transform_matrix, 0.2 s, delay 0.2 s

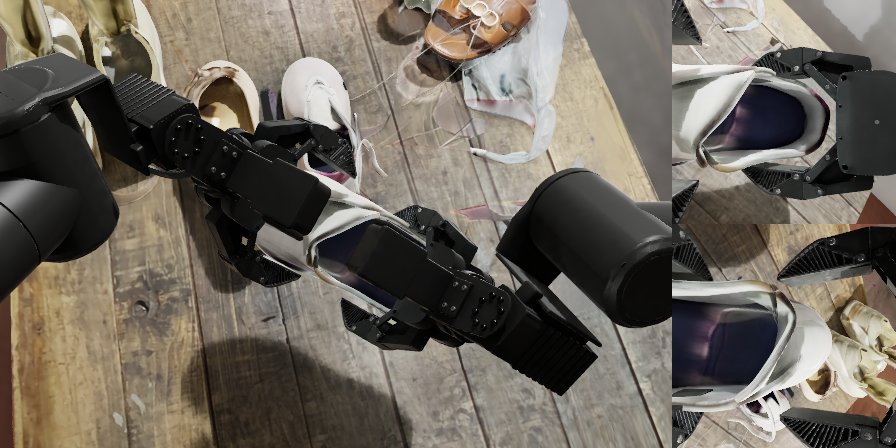R 428 -9 209, 60 32 -73, 69 -67 27, 91. L 457 29 241, -13 -53 -83, -68 66 -31, 108. Camera 154 94 964, 39 -9 -92, -23 -97 0
right matrix: 0.400 0.694 0.598 0.428 0.671 -0.666 0.325 -0.009 0.624 0.271 -0.733 0.209; gripper: 0.091
left matrix: -0.716 -0.685 -0.135 0.457 -0.529 0.659 -0.535 0.029 0.455 -0.312 -0.834 0.241; gripper: 0.108

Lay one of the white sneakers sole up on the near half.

right matrix: 0.400 0.694 0.599 0.429 0.671 -0.667 0.324 -0.009 0.624 0.272 -0.732 0.210; gripper: 0.049
left matrix: -0.716 -0.684 -0.139 0.449 -0.528 0.661 -0.532 0.012 0.457 -0.307 -0.835 0.210; gripper: 0.068
